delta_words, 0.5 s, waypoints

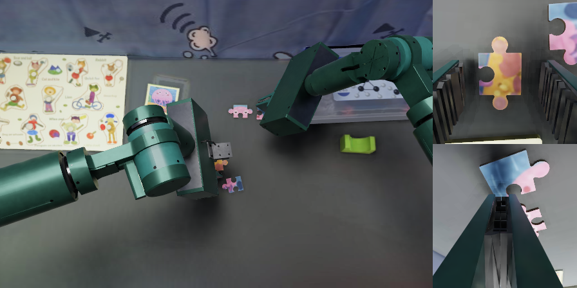R 97 679 285, -36 91 18, -44 0 -90, 2. L -8 688 165, 26 96 6, 15 2 -99, 45. Camera 714, 0 96 28, 100 0 0

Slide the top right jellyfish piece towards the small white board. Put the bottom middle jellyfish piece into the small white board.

R right 1 down 5 near 1 tipnear 1 ccw 2 tipright 2 open 1 L right 2 down 5 away 2 tipnear 1 close 1
